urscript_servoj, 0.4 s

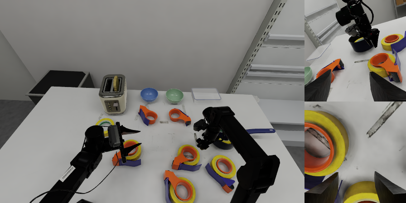R joints 11 110 100 -87 -4 -27, 318 -240 81, -10 5 -99, 62 -78 -10, 48. L joints -13 57 42 6 54 34, 264 104 229, 36 -92 -13, -88 -29 -38, 49. Camera -65 38 802, 70 2 -72, 4 -100 2
servoj([0.1967, 1.9166, 1.7367, -1.5185, -0.0625, -0.4723]) # right
rq_move(116) # right
servoj([-0.2313, 0.9969, 0.7271, 0.0978, 0.9367, 0.5879]) # left
rq_move(112) # left

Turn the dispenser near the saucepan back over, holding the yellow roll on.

servoj([0.0258, 1.7752, 1.5738, -1.4555, -0.0258, -0.5451]) # right
rq_move(110) # right
servoj([-0.2311, 1.0017, 0.7226, 0.0879, 0.9396, 0.6037]) # left
rq_move(114) # left
